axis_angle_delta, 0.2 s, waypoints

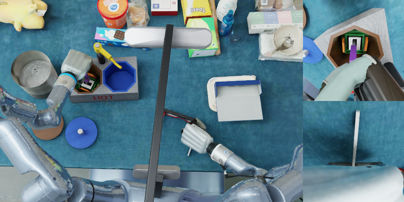R 285 -136 17, 44 -14 -89, 19 98 -6, 3, tips -11 106 105, -27 116 130, -31 81 85, -49 78 81, -63 79 64. L 413 278 121, -9 -23 -97, 97 -26 -2, 11, tips 14 101 111, 35 116 132, 29 80 71, 47 78 67, 63 84 55. Camera -44 -4 1356, 30 3 -95, 10 -99 0

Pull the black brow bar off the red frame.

right position: 1.8 0.2 0.2; rotation: -0.07 -0.15 0.99 6.5; gripper: 0.0; thumb: 0.0 0.0 0.0
left position: 0.1 -0.3 0.1; rotation: -0.05 0.00 1.00 11.0; gripper: 0.0; thumb: 0.0 0.0 0.0
